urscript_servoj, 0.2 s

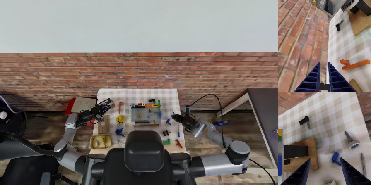R joints -33 -102 60 -123 -58 14 -18, 373 -304 156, 58 30 -76, -12 -89 -44, 60. L joints -24 60 -32 -62 -18 -62 84, 447 242 179, 44 -88 -18, -53 -9 -84, 18. Camera 25 -4 1296, 45 0 -89, -1 -100 0
servoj([-0.5827, -1.7740, 1.0393, -2.1427, -1.0127, 0.2499, -0.3179]) # right
rq_move(106) # right
servoj([-0.4182, 1.0554, -0.5588, -1.0835, -0.3122, -1.0792, 1.4732]) # left
rq_move(212) # left

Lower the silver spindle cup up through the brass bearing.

servoj([-0.5152, -1.7522, 1.0260, -2.1143, -0.8836, 0.1923, -0.2562]) # right
rq_move(104) # right
rq_move(214) # left
